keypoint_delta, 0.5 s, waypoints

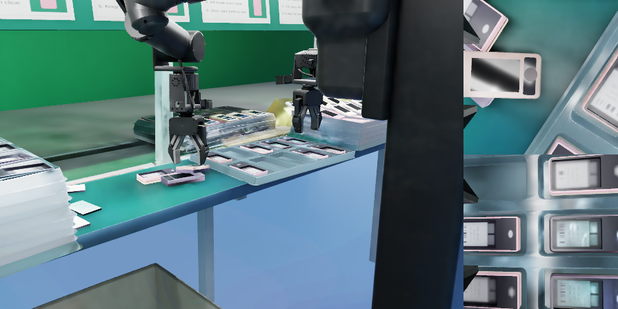R 234 291 1393, 0 100 -2, 77 1 63, 65. L -115 335 1178, 4 100 -8, 93 -6 -36, 66. Camera 384, 0 26 97, 100 0 0

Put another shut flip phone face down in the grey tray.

R500500500496500497503500503 L501514499503499497494499501
